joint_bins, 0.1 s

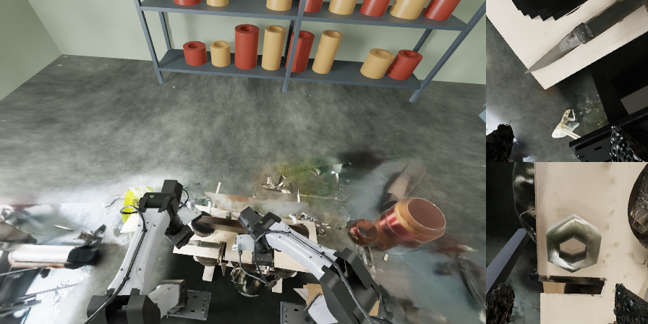R joints 47 93 60 -59 1 -45, 180 -43 63, -3 -4 -100, 100 2 -3, 68. L joints 6 71 61 -81 0 40, 180 253 151, -1 0 -100, -56 -83 0, 67. Camera -41 27 889, 62 4 -79, 10 -99 3

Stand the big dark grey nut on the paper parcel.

128 128 128 128 128 128 184 128 128 128 128 128 128 184
